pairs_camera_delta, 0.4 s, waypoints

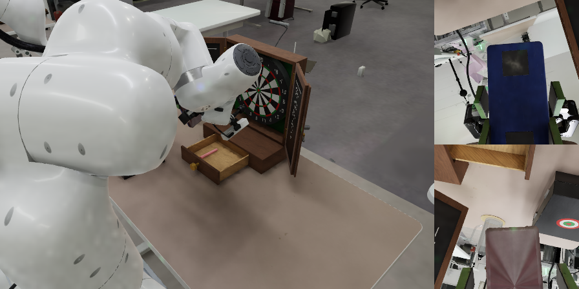R -64 -95 979, -36 21 91, -68 60 -41, 72. L -92 -129 977, 73 57 -38, 68 -60 41, 51. Camera 720, 0 -82 -58

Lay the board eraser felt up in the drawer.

R: position x=-5 y=+1 z=+12 rotation rx=+0.3 ry=-0.2 rz=+0.1 grip=+1 | L: position x=+0 y=+0 z=+0 grip=-40
